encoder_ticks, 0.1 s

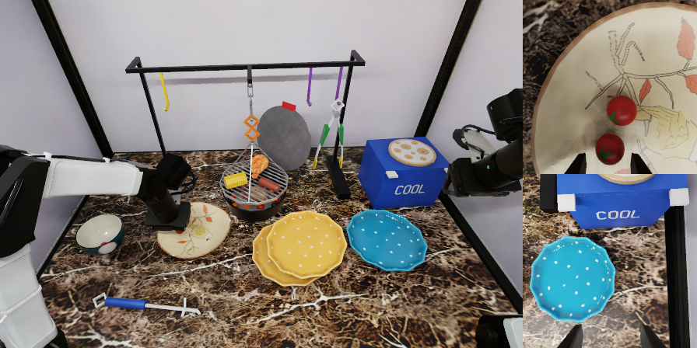R joints 1 64 69 -65 0 0, 268 -401 231, 49 0 -87, -1 -100 -1, 45. L joints -27 105 66 -35 -7 -22, 347 239 39, 29 -2 -96, -8 -100 -1, 34. Camera -173 13 659, 76 -1 -65, -2 -100 -2
2055,2779,2833,1311,2045,2049,45,1738,3240,2799,1649,1969,1794,34

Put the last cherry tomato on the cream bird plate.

2055,2779,2833,1311,2045,2049,46,1737,3223,2817,1625,1964,1788,34
